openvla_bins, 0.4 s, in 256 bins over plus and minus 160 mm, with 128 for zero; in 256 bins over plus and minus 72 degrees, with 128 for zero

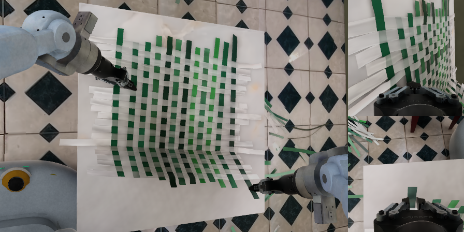R 222 202 904, -44 27 86, -90 -8 -43, 15. L -107 -74 880, 47 29 84, 83 17 -53, 0. Camera 849, 43 -2 -90

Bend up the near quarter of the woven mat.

135 108 117 122 128 126 0 128 128 128 128 128 128 0
